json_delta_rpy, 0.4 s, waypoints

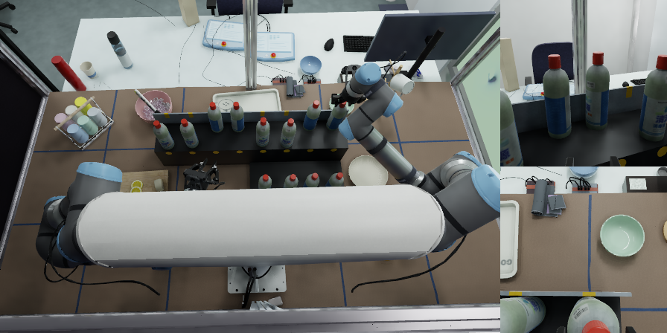R 607 -398 365, 26 0 -97, -1 -100 0, 57. L 365 179 325, 89 -31 -34, -33 -94 -1, 36. Camera -149 16 1496, 39 0 -92, -3 -100 -1

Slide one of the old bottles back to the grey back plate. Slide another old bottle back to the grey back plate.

{"right": {"position": {"x": -29.5, "y": 22.8, "z": 36.9}, "rotation": {"roll": 0.4, "pitch": -0.5, "yaw": 0.0}}, "left": {"position": {"x": 61.3, "y": 124.0, "z": -60.7}, "rotation": {"roll": 0.0, "pitch": 0.0, "yaw": 11.2}}}
